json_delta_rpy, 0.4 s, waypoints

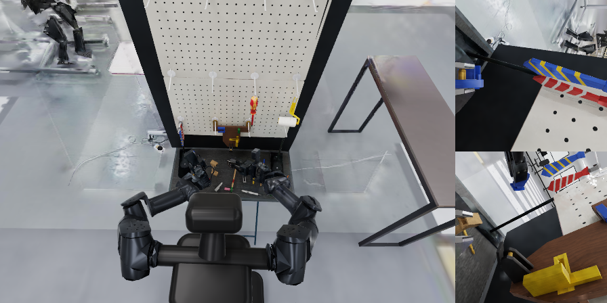R 572 -48 179, 48 85 -23, 75 -53 -40, 21. L 576 156 225, 84 36 -41, 48 -84 24, 21. Camera -149 -43 1369, 55 1 -83, 3 -100 1

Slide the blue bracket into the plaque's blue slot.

{"right": {"position": {"x": 1.1, "y": 1.7, "z": -0.6}, "rotation": {"roll": 0.0, "pitch": 0.1, "yaw": 0.2}, "grip": 0.19}, "left": {"position": {"x": 13.0, "y": -36.3, "z": 41.6}, "rotation": {"roll": 9.4, "pitch": -11.8, "yaw": -9.4}, "grip": 0.00}}
